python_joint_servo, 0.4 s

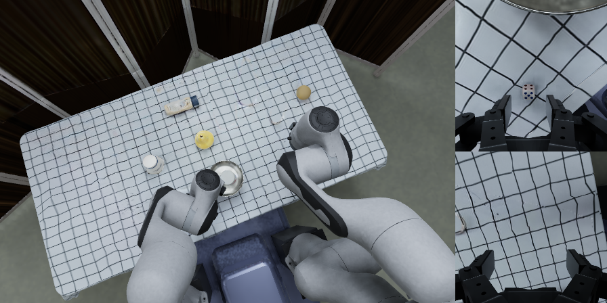R joints 3 -27 -12 -159 -7 133 57, 359 -304 202, 0 0 -100, -97 26 -1, 74. L joints -13 2 -21 -155 10 140 -33, 285 78 61, -18 24 -95, -81 -59 0, 36. Camera 230 -14 1199, 20 -8 -98, -36 -93 0
right.servo_j([0.052, -0.464, -0.208, -2.772, -0.126, 2.322, 0.994])
right.gripper.move(0.074)
left.servo_j([-0.219, 0.041, -0.361, -2.701, 0.179, 2.442, -0.584])
left.gripper.move(0.036)

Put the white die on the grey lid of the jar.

right.servo_j([0.054, -0.464, -0.210, -2.772, -0.126, 2.322, 0.994])
left.servo_j([-0.204, 0.132, -0.343, -2.724, 0.278, 2.545, -0.653])
